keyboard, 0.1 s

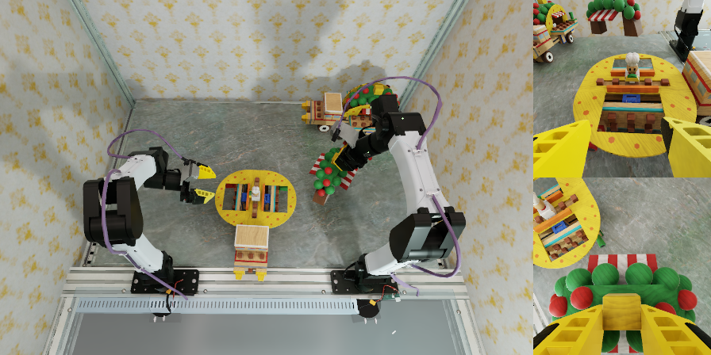R 219 715 469, -47 86 21, 52 8 85, 28. L -165 799 424, 96 27 2, 3 -1 -100, 60. Camera 954, 1 87 49, 100 -1 0

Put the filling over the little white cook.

R> a10 r3 s3 x28 L> x1
